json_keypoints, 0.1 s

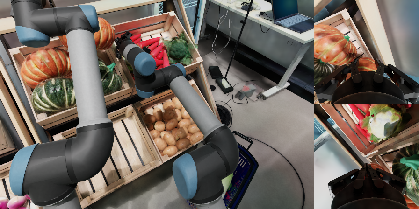R 742 390 1016, 82 56 -12, -43 46 -78, 1. L 665 623 1113, 65 24 -72, 74 -4 67, 55. Camera -70 142 1459, 69 6 -73, 8 -100 0
{"right": {"points": [644.3, 322.2, 1030.4, 747.0, 384.8, 1023.7, 737.9, 394.5, 1007.4]}, "left": {"points": [586.9, 594.0, 1199.4, 693.4, 621.3, 1138.3, 637.5, 624.1, 1088.3]}}

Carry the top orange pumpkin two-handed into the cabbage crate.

{"right": {"points": [624.6, 319.3, 1049.1, 725.9, 384.2, 1044.0, 717.3, 393.3, 1028.4]}, "left": {"points": [577.5, 581.5, 1208.2, 684.3, 607.3, 1147.1, 628.6, 610.2, 1097.0]}}
